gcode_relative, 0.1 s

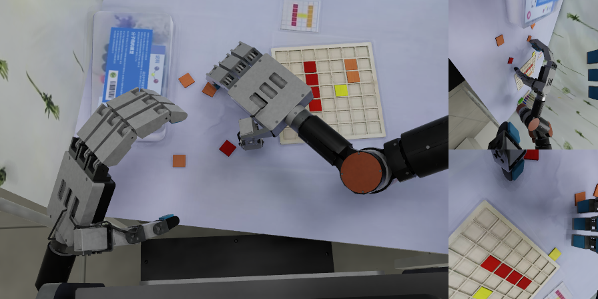R 409 -28 26, -1 -17 -98, -99 -13 3, 112, tips -102 -43 147, -148 -180 139, -114 -190 139, -86 -207 136. L 241 126 185, 16 -77 -62, 97 0 26, 141, tips -105 37 147, -155 202 129, -125 219 128, -94 233 128. Camera 85 36 907, 28 -1 -96, -4 -100 0

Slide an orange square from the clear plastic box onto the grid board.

T1 G91 G1 X1.4 Y-5.5 Z0.0 A0.0 B0.0 C0.0 S113.2
T2 G91 G1 X0.0 Y0.0 Z0.0 A0.0 B0.0 C0.0 S141.9
